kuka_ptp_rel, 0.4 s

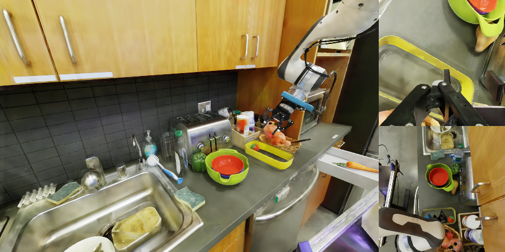R joints -19 7 -6 -136 46 121 -6, 456 -70 322, 12 62 -78, 76 45 47, 49. Camera -16 584 630, 85 -39 -35, -44 -90 -6

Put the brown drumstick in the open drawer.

PTP_REL {A1 2.61, A2 1.86, A3 2.75, A4 0.00, A5 8.04, A6 3.57, A7 5.35}
GRIP(49.6)
